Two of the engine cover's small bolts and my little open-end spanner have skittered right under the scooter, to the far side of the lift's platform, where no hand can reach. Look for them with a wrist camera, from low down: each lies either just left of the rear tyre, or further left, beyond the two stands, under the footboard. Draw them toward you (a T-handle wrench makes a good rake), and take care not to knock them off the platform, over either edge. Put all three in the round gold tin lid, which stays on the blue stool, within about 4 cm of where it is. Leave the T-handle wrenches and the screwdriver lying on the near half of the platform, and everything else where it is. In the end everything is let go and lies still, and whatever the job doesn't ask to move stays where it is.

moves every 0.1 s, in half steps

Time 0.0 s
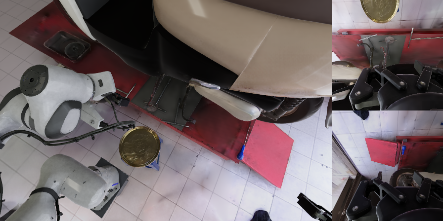C567 R616645231525588541415499553089e524601112 L451648329523589538415499553089e385600196

L504526536491518509492
L510552573482536518492
L514574609475550526485
L519584638469556533492
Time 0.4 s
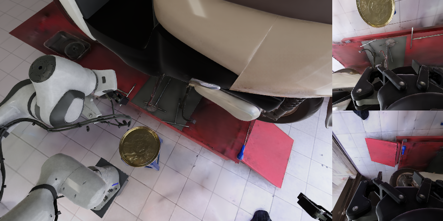C567 R616645231525588541415499553089e524601112 L450654334523593529425498566075e386593206

L517590650470560535485
L508594657473562536492
L491598652478564533487
L474598645481564529494
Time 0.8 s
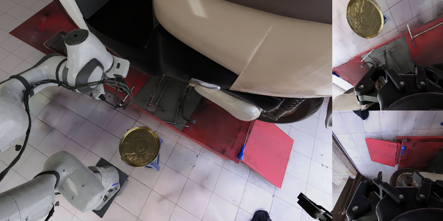C567 R616645231525588541415499553089e524601112 L450668352515598511449498586060e397578236

L452598633487566524491
L438598622490566516495
L424600612494568510492
L412602606498568505495
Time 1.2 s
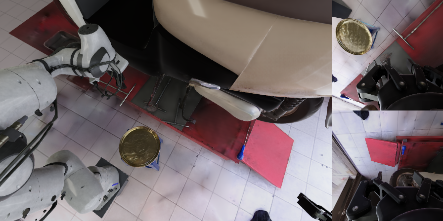C567 R616645231525588541415499553089e524601112 L440684367510600502481500598050e410576257

L406604603500568504492
L403606602500568504495
L399608602500570504492
L395610603500570504500
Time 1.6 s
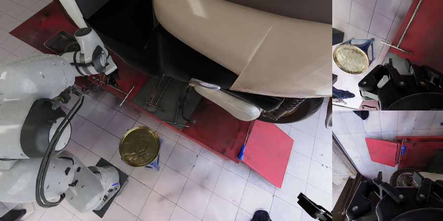C567 R616645231525588541415499553089e524601112 L426699379510599499515500599041e420580273

L396614601500566504492
L401618598500562504500
L421622584500544504500
L439626570501530502500
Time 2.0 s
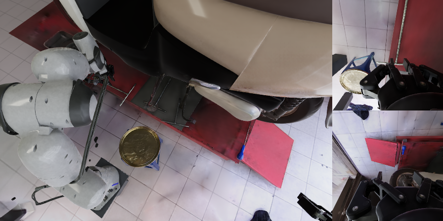C567 R616645231525588541415499553089e524601112 L411715389508600496541500591034e427589290

L465592551500516500500
L485554537500510500500
L496520529
L503500523
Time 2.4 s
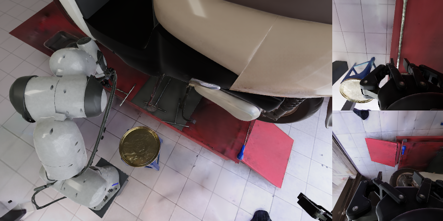C567 R616645231525588541415499553089e524601112 L408725392506600495546502589034e429595299

L503494519
L501496515
L500500509
L500502504
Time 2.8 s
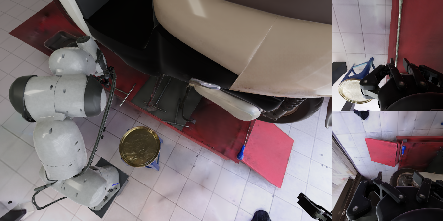C567 R616645231525588541415499553089e524601112 L408724394507600496546500589034e428595299

hold
hold
hold
hold
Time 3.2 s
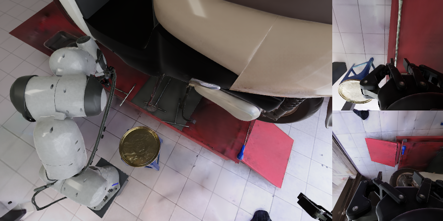C567 R616645231525588541415499553089e524601112 L408724395507600496547500589034e428596300

hold
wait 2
L502518499500500500496
L504536500
L505558502
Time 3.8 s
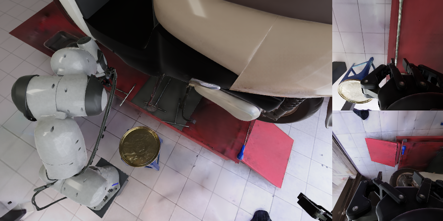C567 R616645231525588541415499553089e524601112 L408726394508600496546500589030e428596300

L504572504
L500570509
L498564510
L496550511
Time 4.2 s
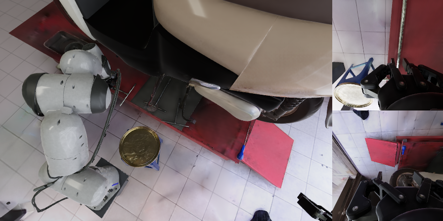C567 R616645231525588541415499553089e524601112 L410737393509599494546501589030e429601305

L496538511
L496524511
L496516511
L496510511
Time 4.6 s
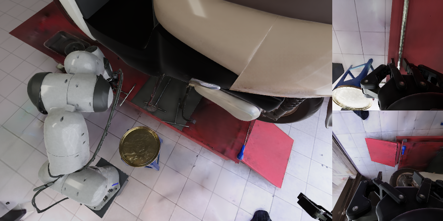C567 R616645231525588541415499553089e524601112 L410741393508599494547501589030e430603307

L496510511
L496510509
L496510509
L494510510
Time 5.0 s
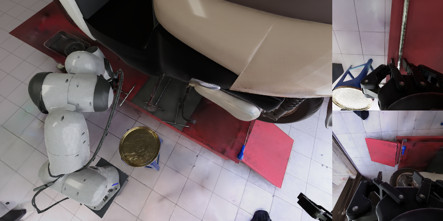C567 R616645231525588541415499553089e524601112 L410742393509599494546501589030e430604307

L494510510
L496508509
L496506509
L496504509
L495504507
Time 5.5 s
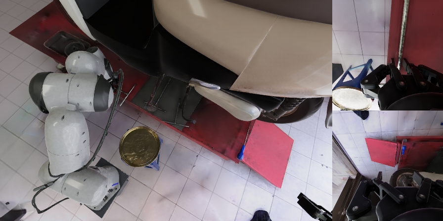C567 R616645231525588541415499553089e524601112 L410742394509599494547501589030e430604308

L495504507
L496504504
L496504502
L497504499
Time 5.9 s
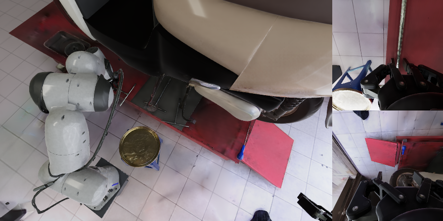C567 R616645231525588541415499553089e524601112 L410742395508600496547500588030e430604308

L498504496
L498504496
L500504496
L500504496
L500504496500500500490
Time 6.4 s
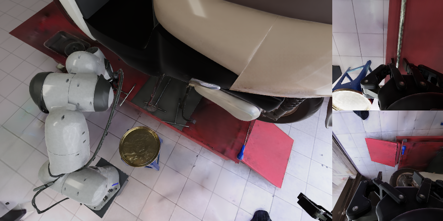C567 R616645231525588541415499553089e524601112 L410742395508600497547500588029e430604308

L500504496500500500490
L502502495498500501480
L500496491497500499488
L500496491497500499482
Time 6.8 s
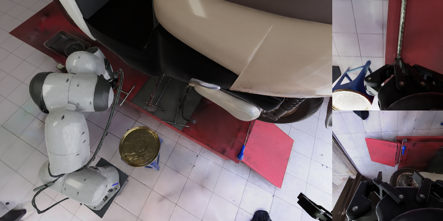C567 R616645231525588541415499553089e524601112 L410742396508600497547499589009e430604308

L499488489497500499491
L499480489497500499491
L499470489497500499491
L499460489497492499491
L499448489497486499491
L498446492497464499491
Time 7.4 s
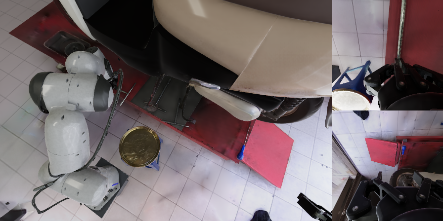C567 R616645231525588541415499553089e524601112 L409742396507600498543499590009e430604308

L501444493497446499491
L503450492497432499491
L506456490496424497491
L509460491496418497491
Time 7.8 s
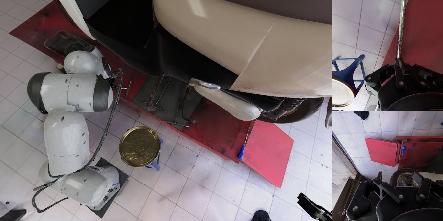C567 R616645231525588541415499553089e524601112 L407739397508600500513499599009e430603307

L508462494498416496491
L507464496499416498491
L504468498500414500491
L503472501500414500491
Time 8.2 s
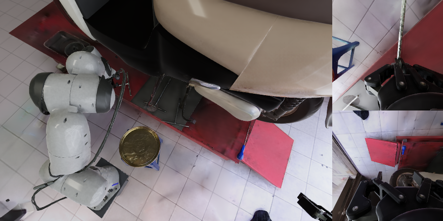C567 R616645231525588541415499553089e524601112 L407738397508600502472500596009e432603306

L502476504500414500491
L500480504500414500491
L497484508501414502491
L498488510501414502491
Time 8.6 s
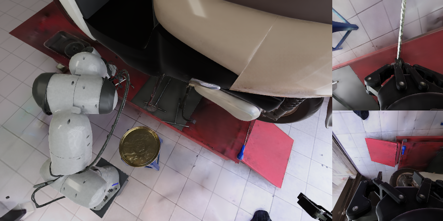C567 R616645231525588541415499553089e524601112 L406738398507600505435501576009e434603306

L496490511501414502491
L500498509501440502491
L501504506501464502491
L503502505501480502491
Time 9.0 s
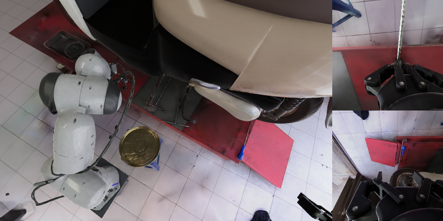C567 R616645231525588541415499553089e524601112 L406741398504600506417500555009e436605307

L504500507503488501491
L507492510502492499491
L509490509502494499491
L509488509
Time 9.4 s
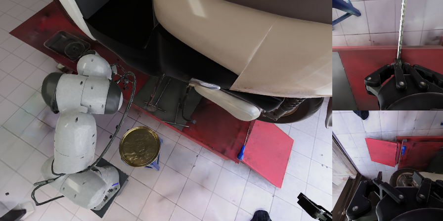C567 R616645231525588541415499553089e524601112 L405742398504600507415500553009e437606307

L509488509
L509488509
L509488509
L509488509
L508488507
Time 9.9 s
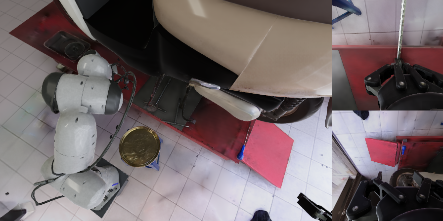C567 R616645231525588541415499553089e524601112 L406742398504600507414500552009e437606307

L504490504
L501492502
L497494499
L496496497
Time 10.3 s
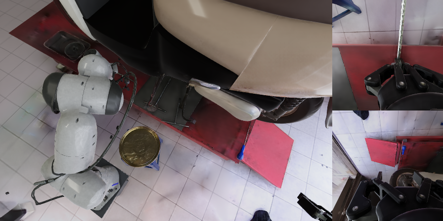C567 R616645231525588541415499553089e524601112 L406741399504600508414499551009e438606307

L498496496
L501498497
L503498496
L504500496
L503500496
L503498496
L503498496
L503498496
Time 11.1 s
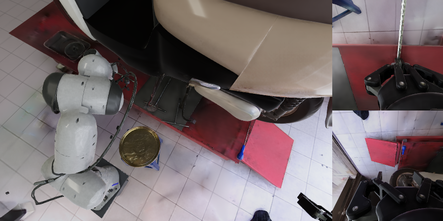C567 R616645231525588541415499553089e524601112 L406741399504600508414499551009e438606307

L501498497
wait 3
L500502500
L500506500
L500506500
L500506500
L500506500500500500514
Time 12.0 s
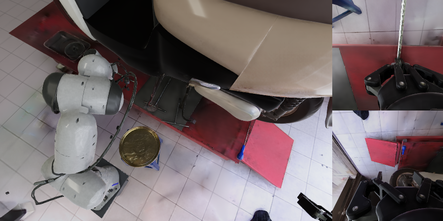C567 R616645231525588541415499553089e524601112 L406741399504600507414500551009e438606307

L500506500500500500513
L500504500500500500525
L500502500500500500523
L496478493501498497518
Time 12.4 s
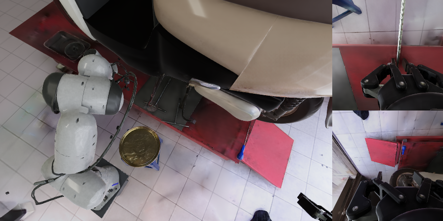C567 R616645231525588541415499553089e524601112 L406741399504600507414500551031e437605307

L492452484501498493510
L482440464502490481505
L474436444501482470500
L463452416504472454500
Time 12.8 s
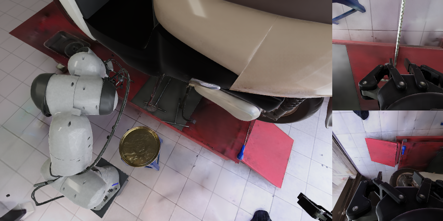C567 R616645231525588541415499553089e524601112 L404734396512599509411506545039e433601304

L456466399508466440500
L453478387510462430500
L454482384511460428500
L456482388512460429500
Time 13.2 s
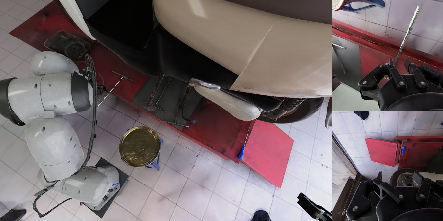C567 R616645231525588541415499553089e524601112 L395732381542589518411536527039e418594299

L458482393512458429500
L460484397512458429500
L458486398510456430500
L457494405509456433500
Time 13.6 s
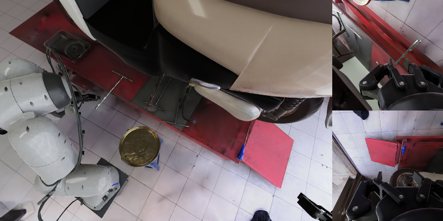C567 R616645231525588541415499553089e524601112 L388728366566567535426567511039e403593296

L456504410507454434500
L458522420502452437500
L460538428498452438500
L468554440495452440500
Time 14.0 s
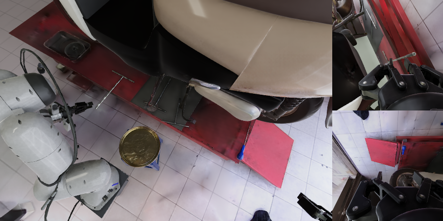C567 R616645231525588541415499553089e524601112 L381726355573541555452588499039e390597297

L472564449493452441500
L478570455489452441500
L479572457487450437500
L487558469489466454500
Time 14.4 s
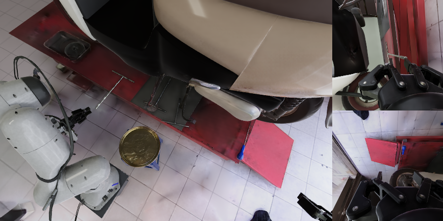C567 R616645231525588541415499553089e524601112 L377732349567521572480597489039e379607301

L494544479490480471500
L499530489490492485500
L502520499491498491500
L503518501493500495500
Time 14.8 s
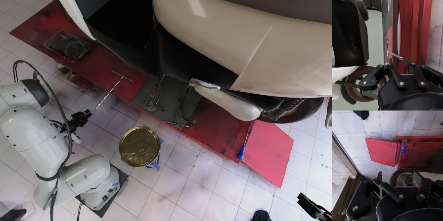C567 R616645231525588541415499553089e524601112 L376735347564517575489599487039e374612302

L502518499493500495500
L500518496494500496500
L499518494
L500516496
